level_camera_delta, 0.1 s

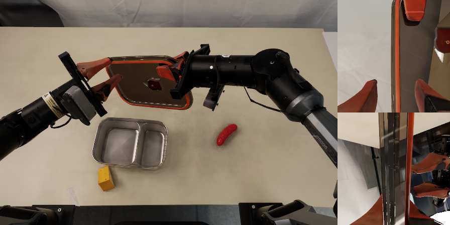R -9 426 319, -85 41 33, -44 -20 -88, 10. L -130 436 323, 76 0 65, 30 89 -35, 40. Camera 738, 0 90 45, 100 0 0

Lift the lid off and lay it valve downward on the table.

R500500500500500500490 L519499520502499500499
